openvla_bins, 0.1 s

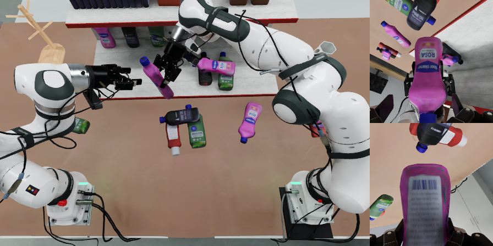R -110 -163 892, -50 83 26, 61 55 -57, 64. L -179 -173 809, 78 -16 61, -57 -58 58, 88. Camera 1044, 0 -36 -93

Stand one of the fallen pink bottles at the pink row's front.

128 128 128 128 128 128 68 128 128 128 128 128 128 254
